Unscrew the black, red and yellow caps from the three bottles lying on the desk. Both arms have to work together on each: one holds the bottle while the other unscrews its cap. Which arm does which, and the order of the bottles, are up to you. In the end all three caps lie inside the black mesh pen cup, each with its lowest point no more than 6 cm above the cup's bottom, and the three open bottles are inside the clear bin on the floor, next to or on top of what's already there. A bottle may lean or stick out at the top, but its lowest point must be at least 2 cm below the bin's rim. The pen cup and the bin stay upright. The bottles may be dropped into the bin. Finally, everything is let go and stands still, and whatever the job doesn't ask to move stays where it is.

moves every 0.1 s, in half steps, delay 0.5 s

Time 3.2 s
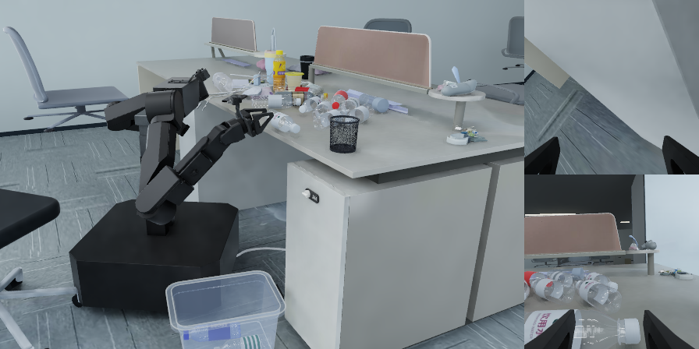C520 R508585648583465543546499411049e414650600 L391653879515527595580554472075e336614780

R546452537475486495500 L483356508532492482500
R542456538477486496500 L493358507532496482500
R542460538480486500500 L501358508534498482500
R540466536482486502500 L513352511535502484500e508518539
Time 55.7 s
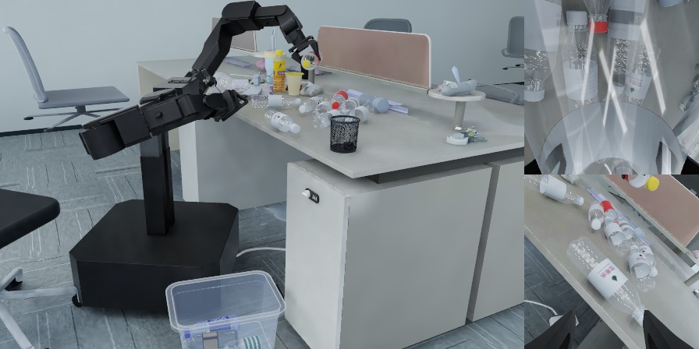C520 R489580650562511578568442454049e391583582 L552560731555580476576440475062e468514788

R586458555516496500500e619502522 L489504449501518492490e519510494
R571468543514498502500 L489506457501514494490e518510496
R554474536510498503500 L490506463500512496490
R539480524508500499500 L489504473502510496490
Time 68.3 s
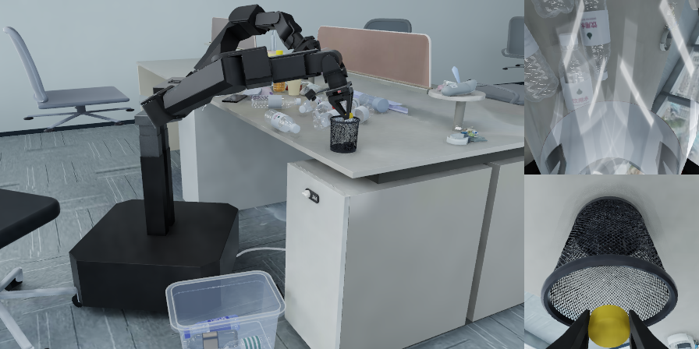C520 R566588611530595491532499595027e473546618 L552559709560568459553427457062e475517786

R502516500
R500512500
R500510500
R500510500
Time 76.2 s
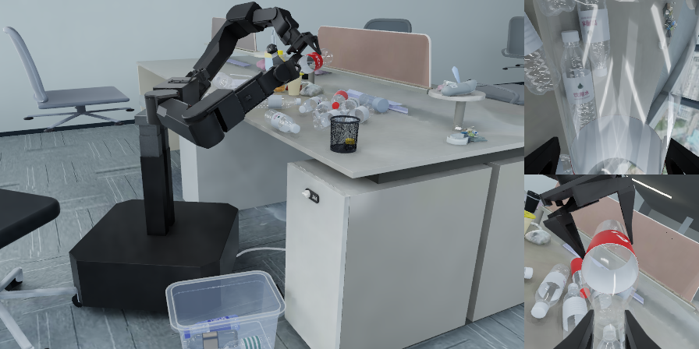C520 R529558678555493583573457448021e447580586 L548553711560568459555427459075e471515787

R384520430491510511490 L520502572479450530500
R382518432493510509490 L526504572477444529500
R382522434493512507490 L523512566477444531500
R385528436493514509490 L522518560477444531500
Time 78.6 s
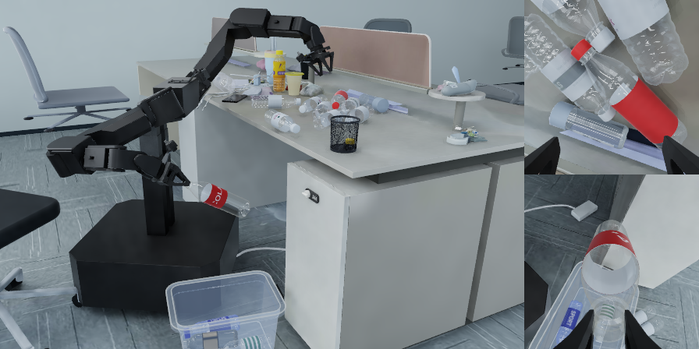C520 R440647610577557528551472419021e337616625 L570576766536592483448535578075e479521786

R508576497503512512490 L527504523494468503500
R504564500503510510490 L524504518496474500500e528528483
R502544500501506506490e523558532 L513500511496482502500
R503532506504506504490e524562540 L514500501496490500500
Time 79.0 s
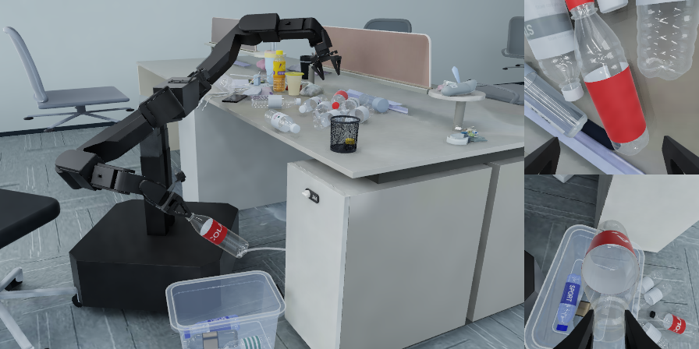C520 R442672606572567515542474413021e340629629 L577580774534593489419535547075e487527781

R508510495502508498490 L508500495
R499502494 L506500497
R496500498
R496502498
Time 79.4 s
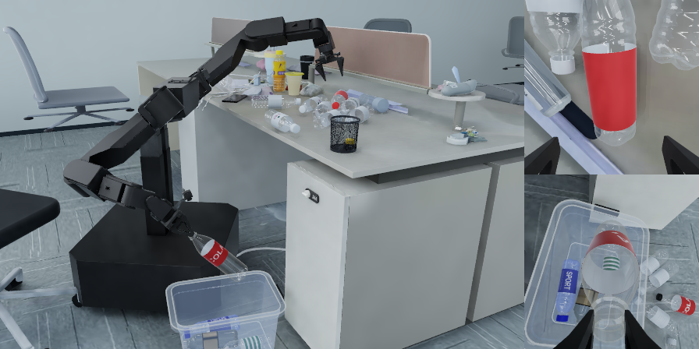C520 R442686606566574511540478411021e344638632 L580582779532594491410533529075e493532777

R496502498 L502502496
R496502498 L502502496
R496502500 L502502496
L502502498
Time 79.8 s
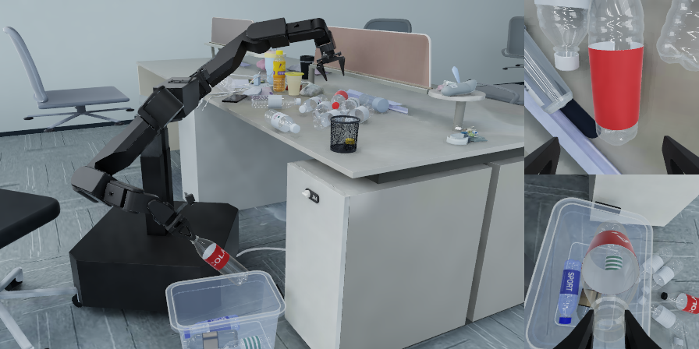C520 R444687606568573510537478410021e347644636 L581581778532594491410534527075e494534776

hold
hold
hold
hold
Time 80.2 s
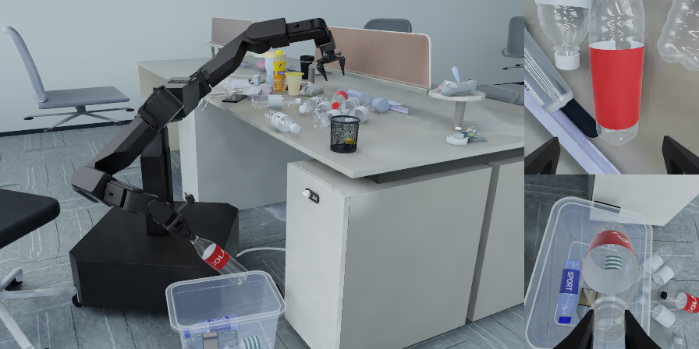C520 R444687605568573510537478410021e347644636 L581581778532594491410533527075e494534776

R498508500 L500504502
R498514500 L502508500
R502530500e523542528 L504520498498498502500
R504544502e532554535 L506530495
R516554496505504493490 L512544497501500506500
R506568499 L512548497501500506500e522530482
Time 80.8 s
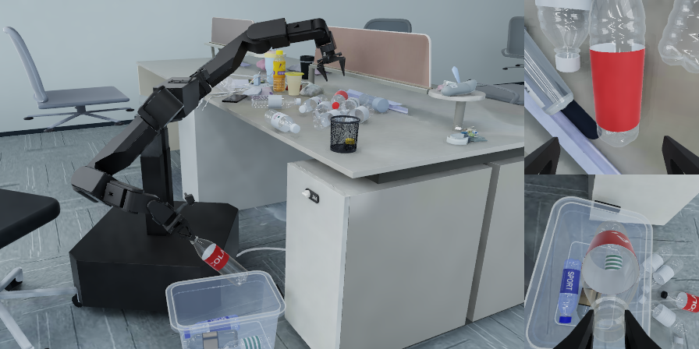C520 R443688605567573509537477410021e347646637 L581582778533594493410533527075e495534775

R504582502e528536521 L518558496503498506500
R511586511506502497490e530536521 L514560501507498507500
R515582508506502495490 L516558498503498506500
R507582509 L514552497502498504500
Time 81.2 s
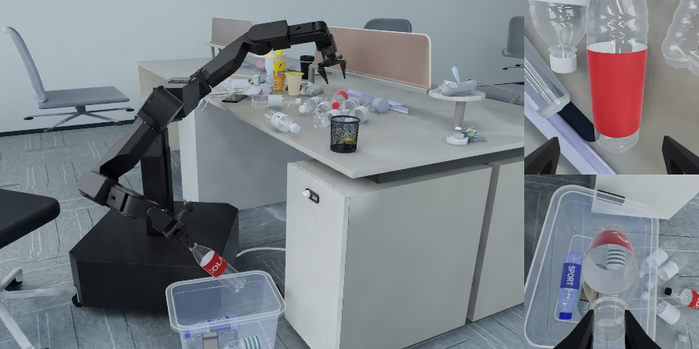C520 R442696605567574509537477410021e351652642 L582587778530595492409531527075e497537775

R505576508e524522501 L514540499
R509564505e531528505 L512534495500500502500
R519544506506502495490 L508526495
R507540505 L508524495
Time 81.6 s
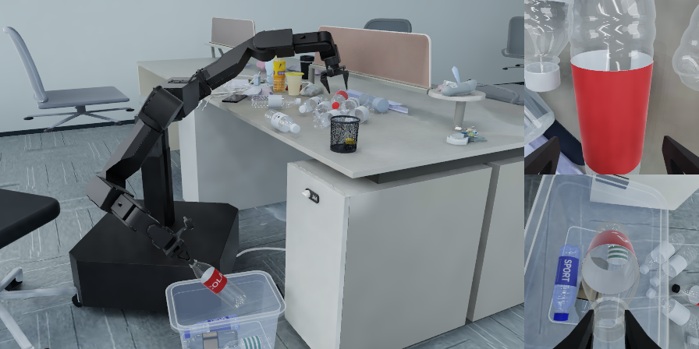C520 R442712604568573508536476410021e355657645 L585599777526596494407527526075e502544771

R504530504 L506512497
R512520503e526524515 L504508500
R515508504e522522516 L502504500
R518498502501504494490
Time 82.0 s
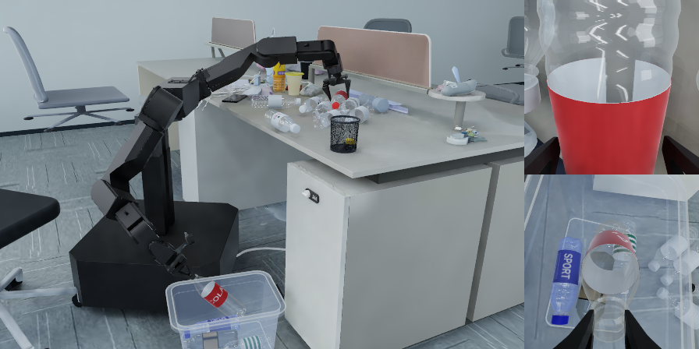C520 R442724605567573509536478410021e358660645 L587606777524597495407525526075e505549770

R508496497 L500500496
R508496497
R508496497
R508494497
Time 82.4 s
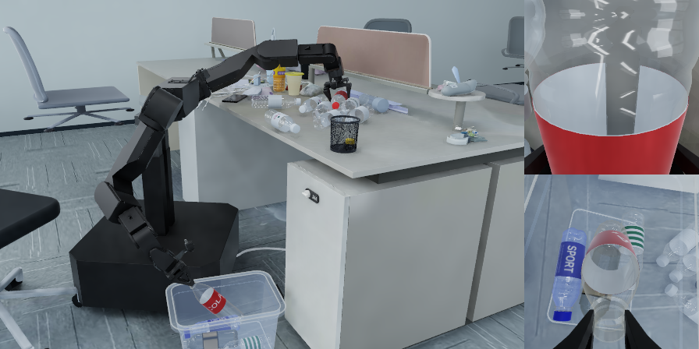C520 R442730606567574510537479409021e361662646 L588609777525597497406525526075e506551769

R506496497
R504496498
R504498498
R504498498
R504498500
R504498500
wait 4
R500500500500500500529 L500500500500500500491
R500500500500500500529 L500500500500500500491
R500500500500500500521 L500500500500500500482
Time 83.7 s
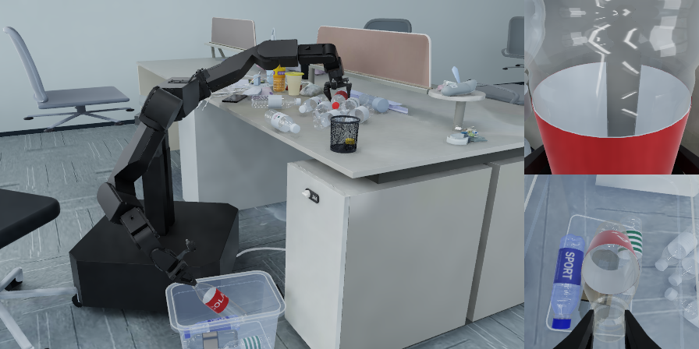C520 R442730606567573510537479409021e362664647 L588609777525597496407525526075e506551769

L500500500500500500482
L500500500500500500482
L500500500500500500482
L500500500500500500491
L500500500500500500491
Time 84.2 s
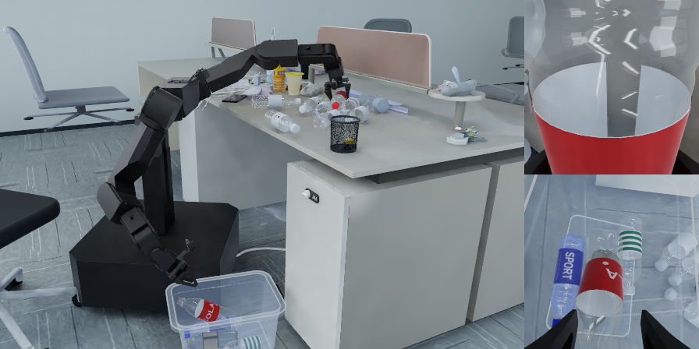C520 R442730606567573510537479409047e362664647 L588609777525597496407525526063e506551769

L500500500500500500491
hold
hold
hold
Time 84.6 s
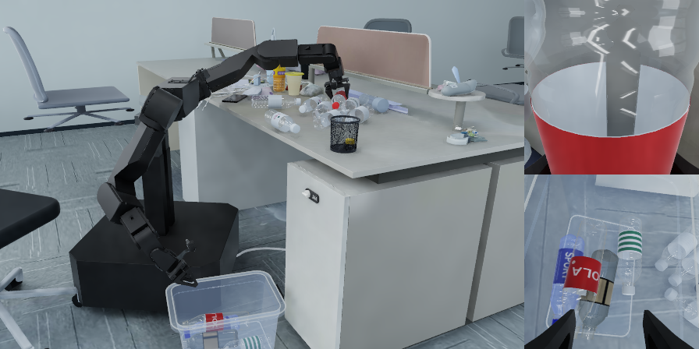C520 R442730606567573510537479409049e362664647 L588609777525597496407525526058e506551769

R502488500 L500496500
R504476500502500500500 L500490500
R506442495 L500480498500500498490
R506418495e503510526 L502472498502500496490
R501386488491494487500e482492516 L502452496499500492490
R497368486486490479500 L500440496499502490490
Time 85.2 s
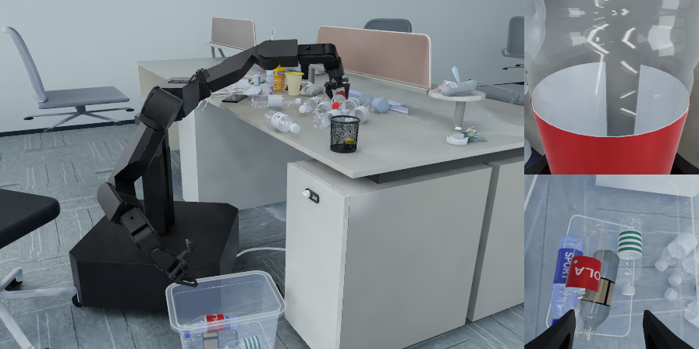C520 R442730606567574510537480409049e362664647 L588609777525597496407525526058e506551769

R476366484480482480500 L496428496497504490490
R476360480477478474500e417412457 L490428499497504490490
R483360494475476474500e419404456 L487426505497506488490
R481370512476474478500 L480422504491508487490
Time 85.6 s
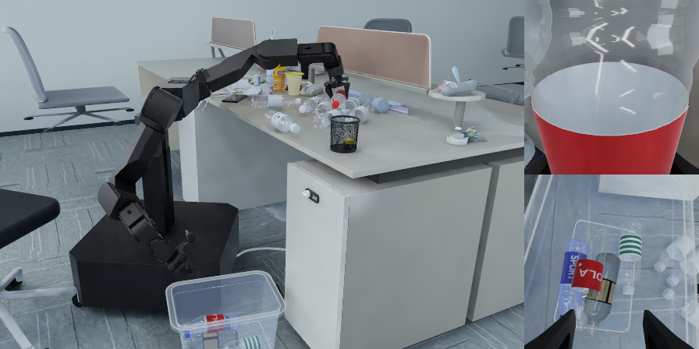C520 R443718606568572512537480409049e361663648 L588606776525597495407526526058e505550769

R495364529481478472500 L479430506491508487490
R500364534481480472500 L478440498491510487490
R506364538481480474500e459436490 L478454484493510489490
R510368541485480475500e464432480 L477460476495510488490
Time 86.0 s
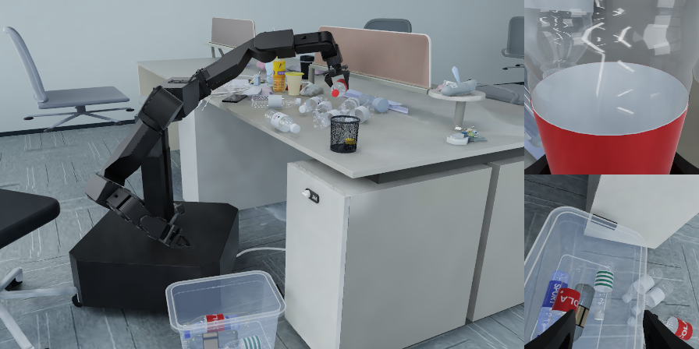C520 R440688604580558515543462418049e350652646 L587591774533594491410534529058e499541772

R513378543484476484500 L478462462494514485490
R521372542486476481500 L473464455494516485490
R529374541489470487500 L468468445494514485490
R533380541491466493500e501396395 L469472435494514483490
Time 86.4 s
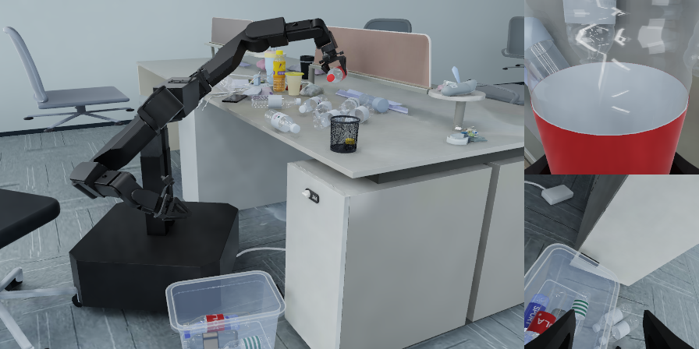C520 R441663610589541521542447426049e342642645 L584579773541590484416544531058e492532779

R546390539492466499500e517370374 L463480432496514484490
R553398547496466504500 L461484432496512484490
R568404551498468504500 L461486432496512484490
R576408550500472504500 L459486432497510486490
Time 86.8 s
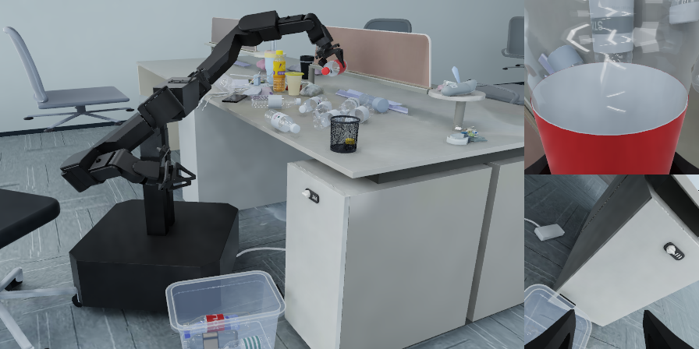C520 R445636618591526533542436435049e338631637 L581571765551583477425556535058e484525785

R583420558505472506500 L459488432497508486490
R590424555506476503500 L456486430497508486490
R595430556508478503500 L455488432497508488490
R600430554510480501500e643438426 L455488432499506488490
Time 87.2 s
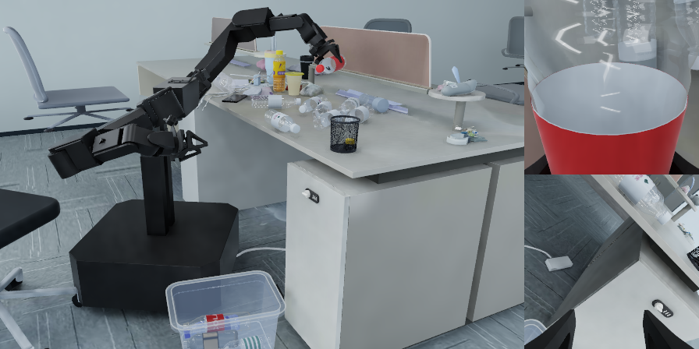C520 R457608628581522554554435446049e346607611 L575565748561573469438568539058e477520790

R603436557512482501500e650448440 L457490436499504488490
R605438561514484501500 L457492438499506488490
R604438565514486499500 L460496444501506492490
R606438567516488498500 L465496451501504494490
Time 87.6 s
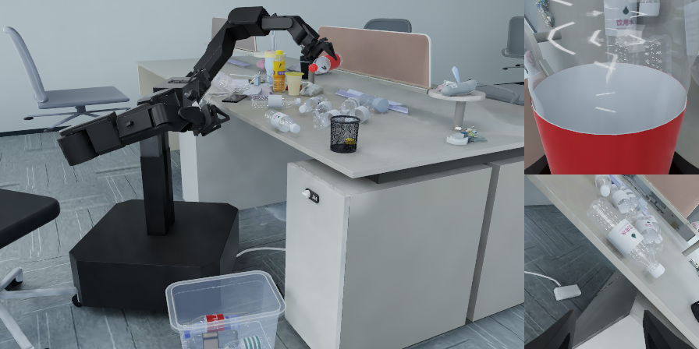C520 R474591640570519569564440452049e369590591 L568562734567565464447576537058e473518791

R604442569518490498500 L471492457499504492490
R604442569518492498500 L472492461499504494490
R593450562516492498500 L477496472
R586456555516494498500e619498522 L484496478502502496490
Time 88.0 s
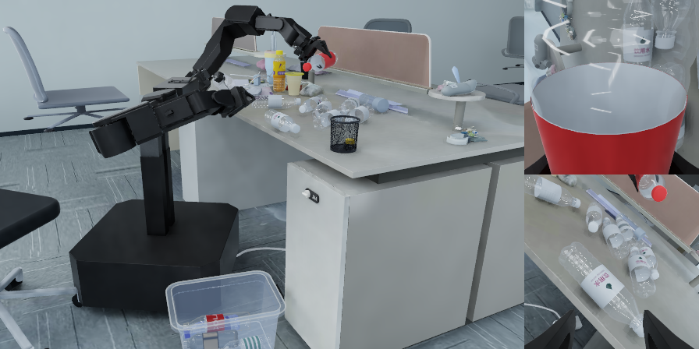C520 R495578653562511578570446453049e399581580 L562559724572558462453581536058e470516790

R569466541514498499500e591506520 L488496483e502502504
R556478536512498499500 L489498487e505504508
R539486524508498499500 L493500491
R530492517 L500510500
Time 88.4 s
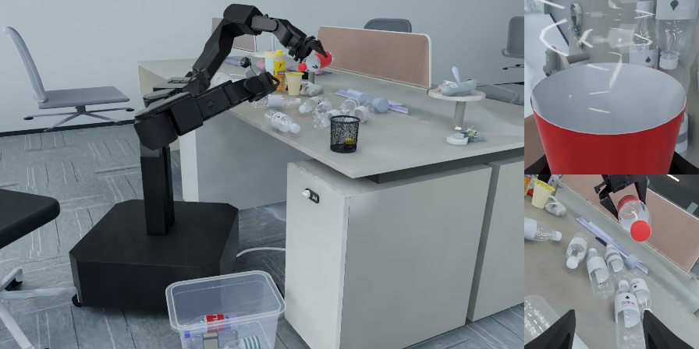C520 R514567668556500583572451451049e426577580 L558558717573555460456583535058e469514789

R519498506 L500512504
R510500501 L500508504
R506500499 L500508502
R506500501 L502506504
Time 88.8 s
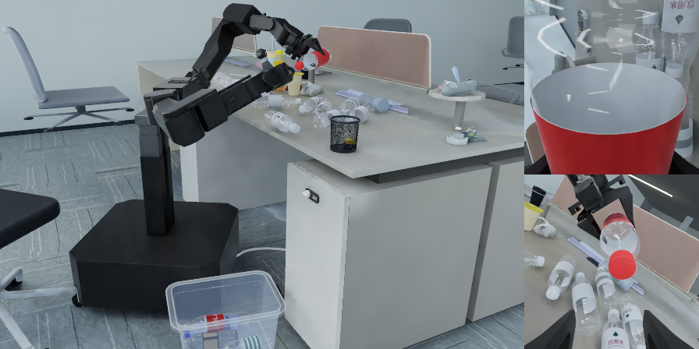C520 R525560675554493584572453449049e441576584 L556556714574553459459584535058e469514788

R506500501 L502508504
R504500502 L502506504
R504502502
R502502502
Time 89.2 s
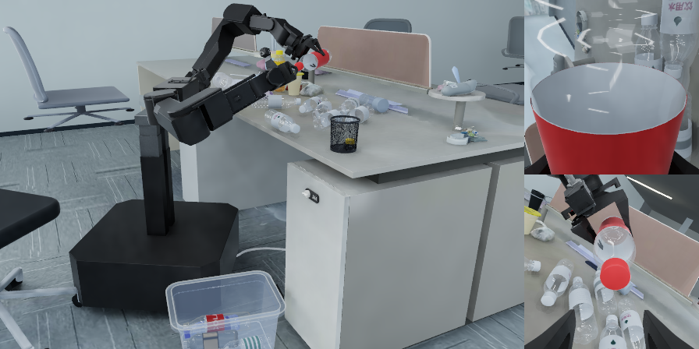C520 R526560676554492584572454449049e444576585 L556556714574554460459584535058e469514788

R502502500
hold
hold
hold
hold
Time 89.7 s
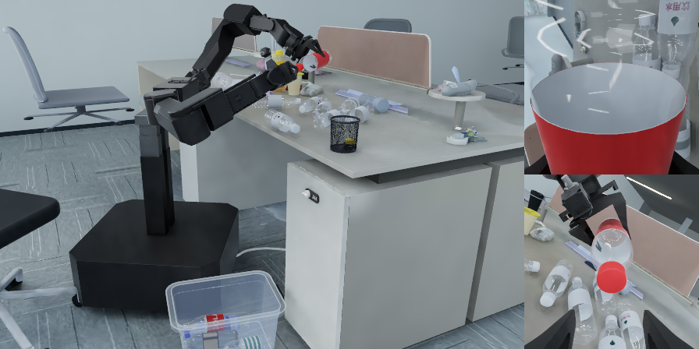C520 R527560676554492584572454449049e445576585 L556557714574554460458584535058e469515788

R502498504
R505496510
R512490521
R517488530
R520488536
R522488540
R520490534
R517492528
R510494515
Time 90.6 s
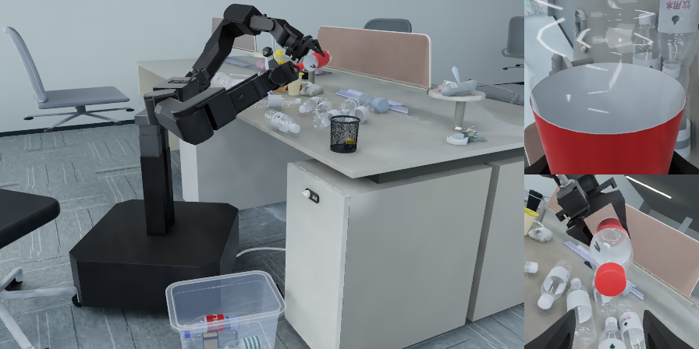C520 R530559679555492583573455448049e448575587 L556557714574554460458584535058e469515788

R507494509
R502496504
R502496502
hold
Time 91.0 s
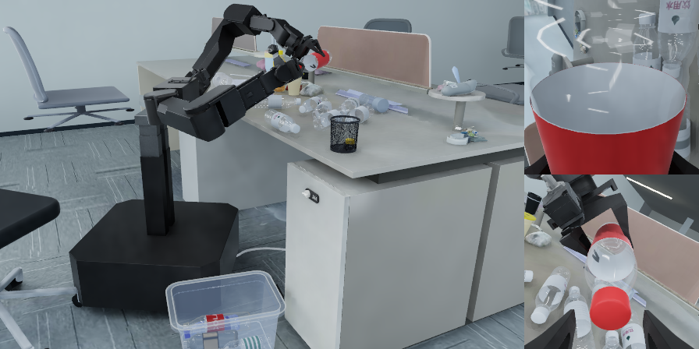C520 R533558686554492584573455448049e455575590 L556557714574554460458584535058e469515788

hold
R498498502500500500491
R498498502500500500491
R498500502500500500482
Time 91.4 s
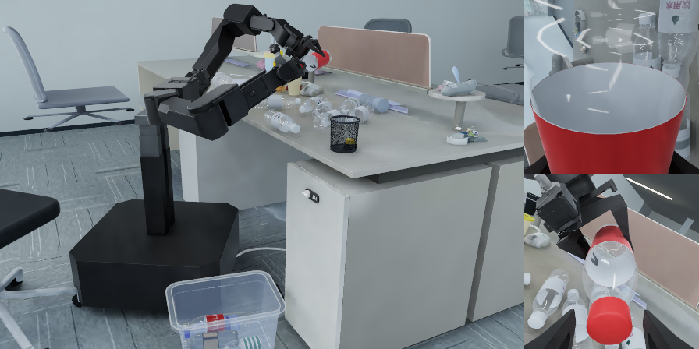C520 R534558687554491584573455448049e457574591 L556557714574554460458584535058e469515788

R498500502500500500482
R498502502500500500482
R500500500500500500482
R500500498500500500491
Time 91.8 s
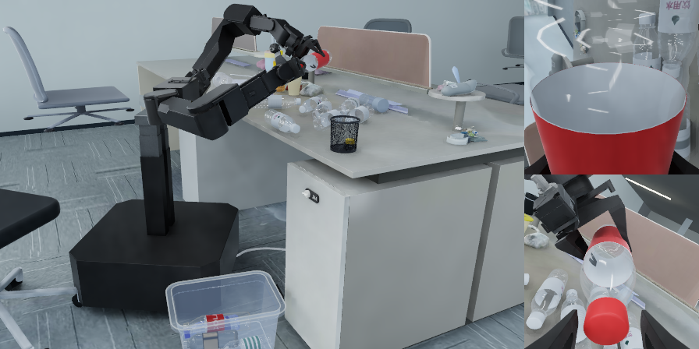C520 R534557687554491583572455448042e457574591 L556557714574554460458584535058e469515788

R498500498500500500491
R500500498500500500491
hold
hold
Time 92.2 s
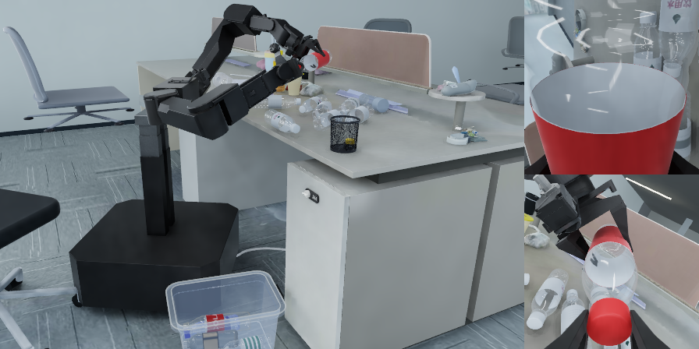C520 R534557687554491584573455448029e457574591 L556557714574554460458584535058e469515788

hold
R500500498490502485490
R500498498481504472490
R500500500467506451490
R500500500454508430490
R498498500450508423490
R498498498445508415490
